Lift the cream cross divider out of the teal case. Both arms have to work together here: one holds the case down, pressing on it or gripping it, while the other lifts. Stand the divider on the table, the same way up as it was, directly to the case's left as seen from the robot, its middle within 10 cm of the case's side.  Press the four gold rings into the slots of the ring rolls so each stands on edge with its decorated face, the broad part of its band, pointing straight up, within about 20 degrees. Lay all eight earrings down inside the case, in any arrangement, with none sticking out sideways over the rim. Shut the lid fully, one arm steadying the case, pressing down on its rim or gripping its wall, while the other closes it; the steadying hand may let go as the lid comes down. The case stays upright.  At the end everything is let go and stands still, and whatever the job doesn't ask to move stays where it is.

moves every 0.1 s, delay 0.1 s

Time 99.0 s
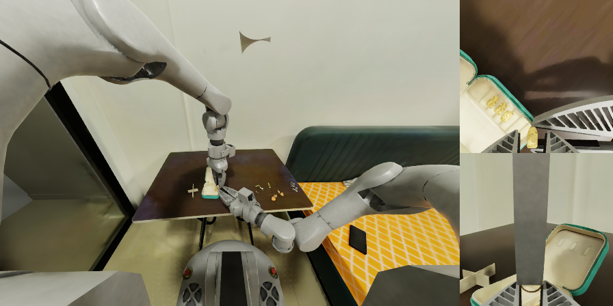C532 R489630366435517574574496567016e607565295 L485627367500600499569499428020e464489310 E500533

L500502502
L500501503
L500501502
L500501502
L500501502
L500501501500500499480
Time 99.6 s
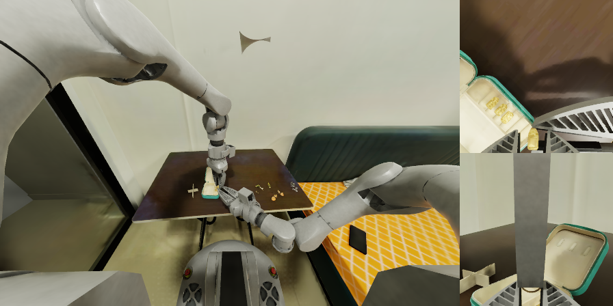C532 R489630366435517574574495567016e607565295 L485627367500600500569500428020e464489310 E500533

L500501501500500499480
L499500501500500500493
L499500501500500500493
L499500501500500500493
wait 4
R500500500499500500514
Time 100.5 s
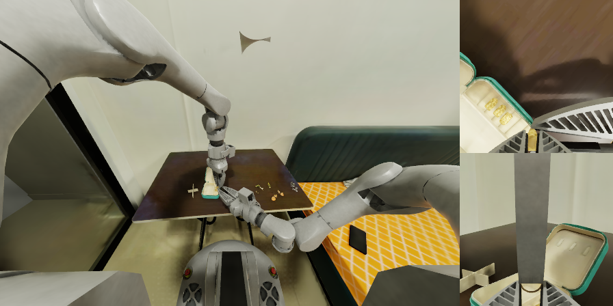C532 R489630366435517574574495567016e607565295 L485627367501600499569499428007e464489310 E500533

R500500500499500500510
R500500500500500500506
hold
hold
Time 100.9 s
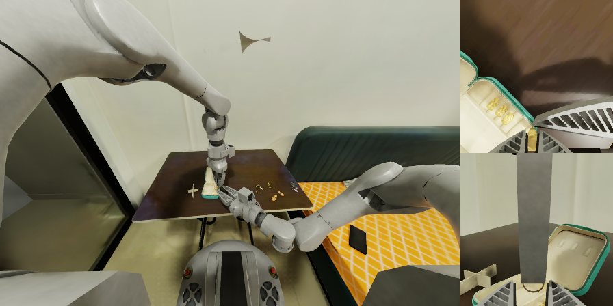C532 R488630366435517574574496567025e609564295 L485627367501600500569499428007e463489310 E500533

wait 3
R508502492 L498498502
R515503484 L496496504
R531502485496495496500 L494498506500502500493
R543501490493490492500e539454478 L492501506500504500493
R551490512493485488500e539436477 L494505504500508499493
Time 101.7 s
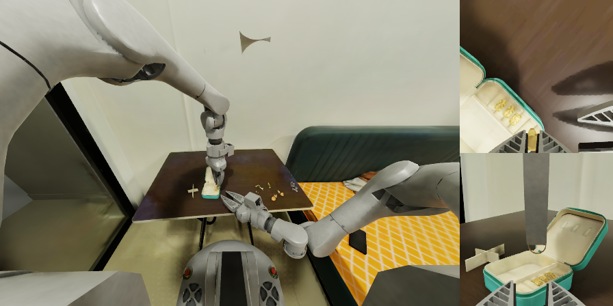C532 R499633358430525566568495573025e615555291 L483626370500600500567500426007e463489311 E500533

R554490523492482485500 L497507502500511499493
R555485531492480484500 L500507499500513499493
R557484533491479483500e509453494 L500507499500513498493
R558486532492478482500e501466504 L500507499500513498493
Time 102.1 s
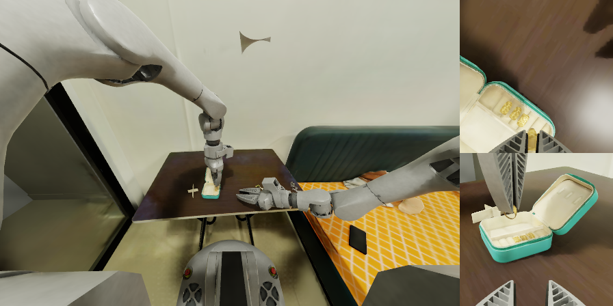C532 R518634364423549540543495590025e624535287 L482629371502600500553499415007e461489311 E500533

R560490530493479481500 L499506500500513499493
R558493528496480480500 L500505500500513499493
R552495525499479480500 L500505500501513498493
R551496523500478479500 L500505499501514498493
